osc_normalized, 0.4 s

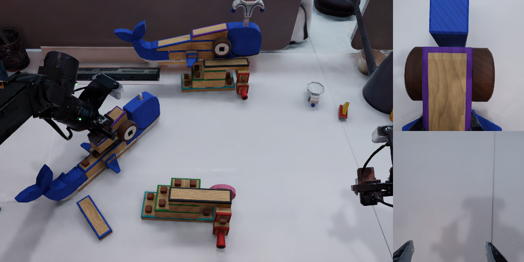R 343 -336 166, 58 6 -82, 11 -99 0, 60. L 510 210 109, 40 -30 -86, -61 -79 -1, 31. Camera 6 2 707, 64 0 -77, 1 -100 1

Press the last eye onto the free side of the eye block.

[0.000, 0.000, 0.000, 0.002, -0.001, -0.003, -0.34, 0.016, -0.012, -0.007, 0.000, 0.000, 0.000, 0.58]
